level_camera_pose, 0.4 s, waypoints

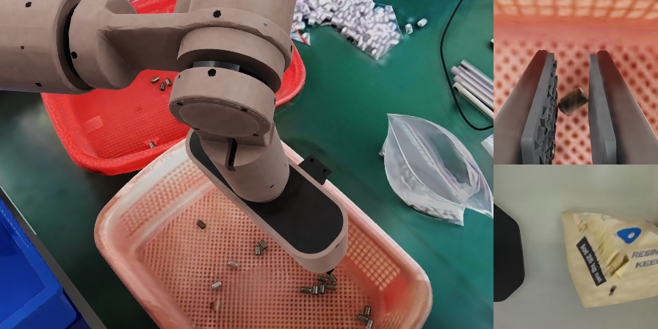R 263 477 -114, -1 100 -2, 62 -1 -78, 82. L 43 570 248, 18 97 19, 71 1 -71, 11. Camera 599, 0 87 50, 100 1 0
R566619222499600498562499422082 L511642312518597519571501429011

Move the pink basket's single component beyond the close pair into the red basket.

L505623323517597517570500428006
